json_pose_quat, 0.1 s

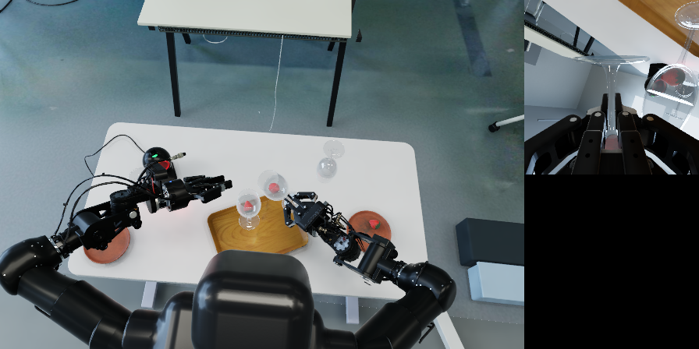R 455 -78 185, 68 63 -38, -73 59 -34, 10. L 404 97 353, 49 -82 -30, -57 -56 60, 44. Camera -41 -29 1293, 45 3 -89, 10 -100 2
{"right": {"position": [0.455, -0.078, 0.185], "rotation": [0.548, -0.441, 0.704, 0.104], "gripper": 0.010}, "left": {"position": [0.404, 0.097, 0.353], "rotation": [0.446, 0.793, -0.142, 0.391], "gripper": 0.044}}

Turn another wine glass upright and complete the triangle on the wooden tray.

{"right": {"position": [0.443, -0.074, 0.147], "rotation": [0.577, -0.374, 0.711, 0.146], "gripper": 0.000}, "left": {"position": [0.404, 0.098, 0.351], "rotation": [0.520, 0.806, 0.043, 0.280]}}
